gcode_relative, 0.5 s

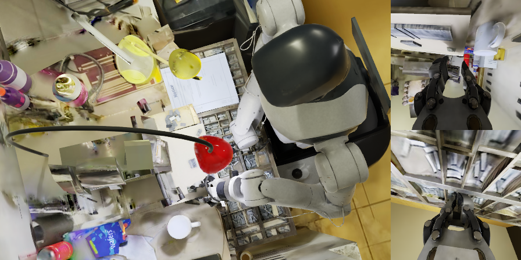R 143 55 -132, -12 13 -98, 10 -98 -14, 2. L 397 174 159, 68 -19 -71, 12 98 -15, 27. Camera 419 219 1805, -5 -15 -99, -95 32 0

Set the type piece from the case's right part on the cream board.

T1 G91 G1 X0.4 Y1.1 Z15.6 A1.3 B-0.2 C0.3 S0.0
T2 G91 G1 X-4.0 Y32.2 Z-5.5 A-1.6 B-0.6 C0.1 S17.8
